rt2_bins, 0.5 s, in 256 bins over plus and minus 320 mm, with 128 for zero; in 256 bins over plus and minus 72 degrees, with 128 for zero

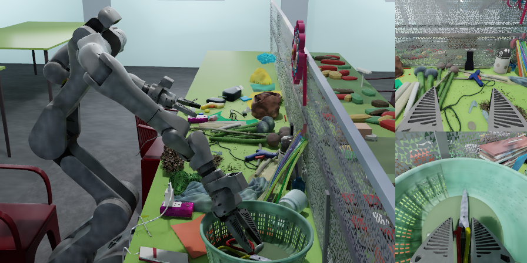R 592 -619 63, 56 -36 -75, -53 -85 0, 41. L 341 246 190, 93 -3 -36, -3 -100 -1, 119. Camera 546 -1769 827, -9 93 -34, 100 10 0

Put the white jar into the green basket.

0 128 128 128 128 128 128 166 128 128 128 128 128 128 2
